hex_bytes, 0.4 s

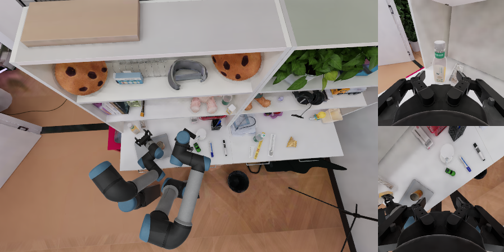R -35 1223 205, -2 100 0, 82 1 -57, 85. L -412 1406 334, -67 40 63, 69 0 73, 85. Camera 1553, 0 96 28, 100 0 0

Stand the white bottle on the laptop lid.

8008008008008008000017FC7E99DA80080080000A
